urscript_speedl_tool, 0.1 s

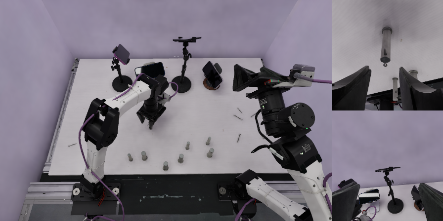R 246 464 423, -11 -28 96, 93 30 19, 87. L -85 886 475, -1 100 0, 82 1 -57, 42. Camera 960, 0 85 52, 100 0 0

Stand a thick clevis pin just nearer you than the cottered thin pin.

speedl(in_tool([0.000, 0.000, 0.000, 0.00, 0.00, 0.00]), a=5) # right
rq_move(0) # right
speedl(in_tool([-0.062, 0.121, -0.019, 0.00, -0.04, 0.62]), a=5) # left
rq_move(132) # left
